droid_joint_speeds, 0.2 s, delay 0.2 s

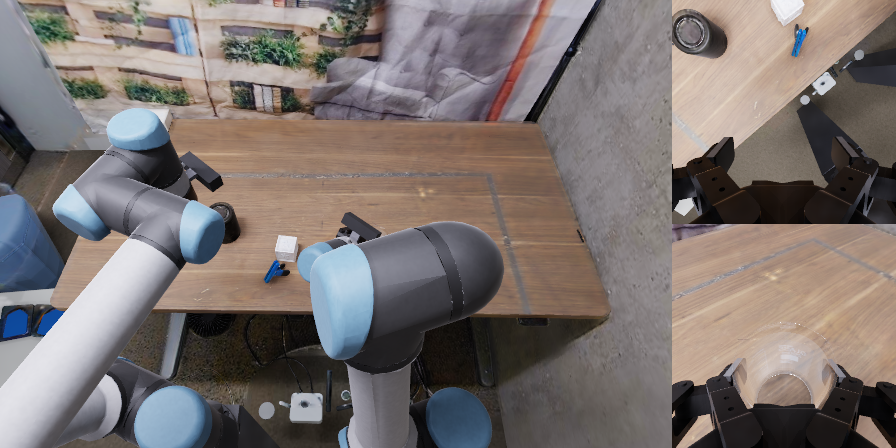R joints -162 -73 141 -190 -131 46, 442 -135 114, 59 -50 -64, -64 -76 0, 66. L joints -203 -117 117 -90 -91 19, 328 251 313, 0 -2 -100, -67 -74 1, 85. Camera -125 -35 1010, 57 0 -82, 0 -100 0

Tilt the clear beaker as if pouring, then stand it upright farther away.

[-0.27, -0.34, 0.07, 0.18, 0.60, 0.08, 0.69, 0.00, 0.00, 0.00, 0.00, 0.00, 0.00, 0.00]
